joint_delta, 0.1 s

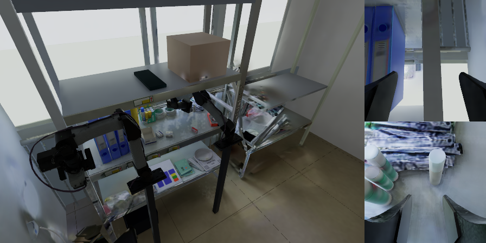R joints 20 146 117 -76 67 109, 470 -295 42, 21 -91 -37, -98 -22 -4, 44. L joints 90 93 90 -86 29 -89, 112 597 233, 48 2 -87, 1 100 2, 87. Camera -678 503 901, 69 -43 -58, -53 -85 0

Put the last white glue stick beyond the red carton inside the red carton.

R494480485476512505501
